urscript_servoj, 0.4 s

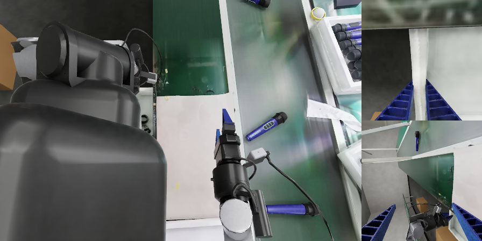R joints -82 -46 90 -112 -148 0 -75, 291 169 259, 8 93 -37, -3 -37 -93, 103. L joints 51 22 16 -110 39 61 114, -51 421 -53, 1 0 -100, 1 -100 0, 21. Camera 163 0 874, 0 27 -96, 100 -1 0
servoj([-1.4233, -0.8072, 1.5767, -1.9505, -2.5785, 0.0041, -1.3019]) # right
rq_move(2) # right
servoj([0.8835, 0.3899, 0.2717, -1.9232, 0.6884, 1.0643, 1.9983]) # left
rq_move(203) # left

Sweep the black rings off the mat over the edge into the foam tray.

rq_move(0) # right
servoj([1.0117, 0.3917, 0.2933, -1.8507, 0.8094, 0.9329, 2.1488]) # left
rq_move(229) # left
